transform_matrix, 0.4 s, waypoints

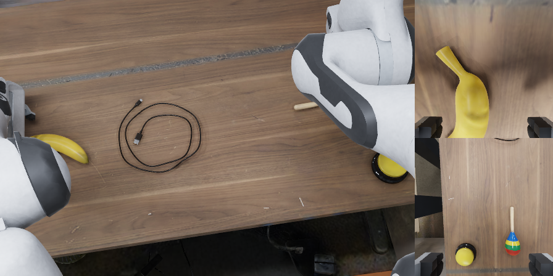R 479 -281 305, -1 -8 -100, 100 -4 -1, 77. L 606 401 52, 1 -41 -91, 100 -3 3, 76. Camera 27 65 1136, 41 -7 -91, -17 -99 0
right matrix: 0.039 0.999 -0.009 0.479 0.996 -0.040 -0.076 -0.281 -0.076 -0.006 -0.997 0.305; gripper: 0.077
left matrix: 0.042 0.999 0.014 0.606 0.913 -0.032 -0.408 0.401 -0.407 0.030 -0.913 0.052; gripper: 0.076

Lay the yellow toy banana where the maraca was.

right matrix: 0.039 0.999 -0.009 0.480 0.996 -0.039 -0.074 -0.280 -0.074 -0.006 -0.997 0.304; gripper: 0.078
left matrix: 0.018 1.000 -0.016 0.594 0.907 -0.023 -0.420 0.388 -0.420 -0.007 -0.907 0.117; gripper: 0.078
